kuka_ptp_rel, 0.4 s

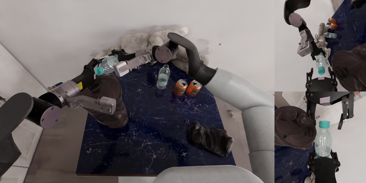R joints 90 16 -80 -67 16 1 41, 578 143 337, 36 78 -51, 56 26 79, 62. L joints 75 96 -89 -123 -12 13 -34, 486 201 387, 79 -46 -41, -39 13 -91, 70. Camera 113 86 823, 52 -5 -85, -10 -100 0

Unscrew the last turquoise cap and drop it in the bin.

R: GRIP(21.1)
L: PTP_REL {A1 0.11, A2 -0.44, A3 0.14, A4 0.31, A5 0.14, A6 -1.06, A7 0.08}
L: GRIP(30.0)
